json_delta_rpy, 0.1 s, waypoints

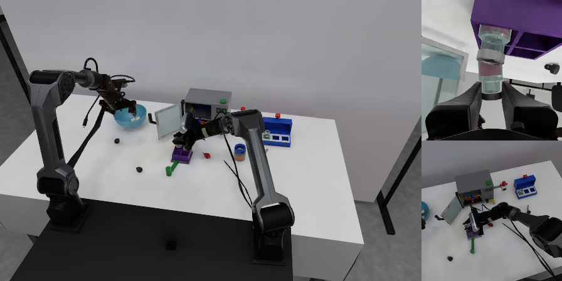R 417 78 79, 4 88 -47, -99 -4 -16, 22. L 461 307 155, 46 -3 -89, -1 100 -4, 86. Camera -498 -229 888, 75 13 -65, 18 -98 0

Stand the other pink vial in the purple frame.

{"right": {"position": {"x": -3.0, "y": 2.1, "z": -5.4}, "rotation": {"roll": 0.3, "pitch": 1.3, "yaw": -0.7}, "grip": 0.15}, "left": {"position": {"x": -0.1, "y": 1.0, "z": 0.3}, "rotation": {"roll": 0.3, "pitch": 0.1, "yaw": 0.0}}}
